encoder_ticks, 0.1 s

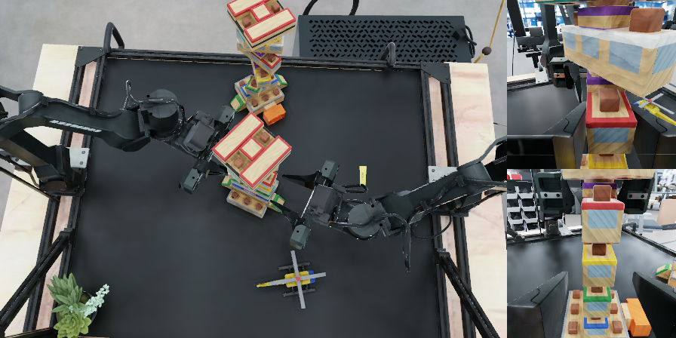R joints 22 94 28 54 44 8, -31 -60 149, 39 91 -14, 92 -39 0, 56. L joints 15 90 37 43 37 7, 5 27 193, -39 -91 -14, -92 39 0, 31. Camera -223 -13 959, 28 2 -96, 5 -100 0
2303,3121,2372,2663,2552,2140,56,2219,3075,2473,2536,2466,2126,31

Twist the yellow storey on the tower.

2297,3125,2381,2657,2547,2141,57,2219,3075,2473,2536,2466,2126,0
